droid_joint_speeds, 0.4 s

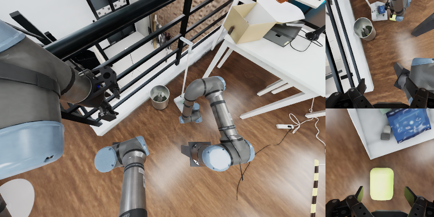R joints -79 -177 -111 18 90 -2, 414 -340 108, -1 0 -100, 20 -98 0, 88. L joints -70 -46 -110 -108 87 82, 227 201 944, 12 -2 -99, -89 -45 -10, 88. Camera 78 -7 1322, 33 0 -94, -1 -100 0

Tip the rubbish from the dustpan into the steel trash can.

[0.00, 0.00, 0.00, 0.00, 0.00, 0.00, 0.00, 0.10, 0.24, -0.04, -0.33, 0.07, 0.20, 0.00]
